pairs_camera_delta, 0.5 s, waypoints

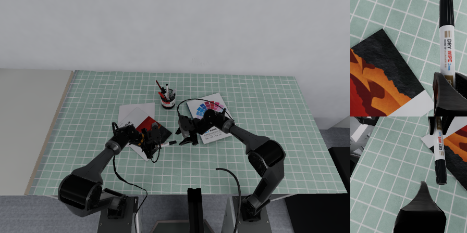R 23 101 874, -62 56 55, -29 -81 51, 50. L -92 143 884, 45 37 82, 27 82 -51, 14. Camera 949, 0 -52 -86

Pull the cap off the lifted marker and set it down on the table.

R: position x=-29 y=+22 z=+26 rotation rx=+0.0 ry=+0.6 rz=+0.9 grip=-8 | L: position x=+0 y=+0 z=+0 grip=-14
